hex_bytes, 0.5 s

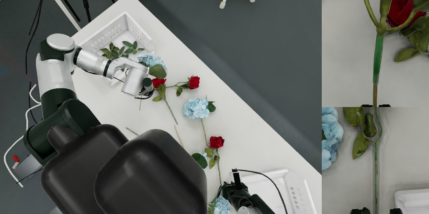R 332 916 -212, -4 95 31, 99 0 12, 23. L -94 873 245, 2 100 10, 98 0 -20, 3. Camera 1056, 0 98 18, 100 0 0

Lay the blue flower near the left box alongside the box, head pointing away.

800800800800800800BA49447F58237D980491DFFF
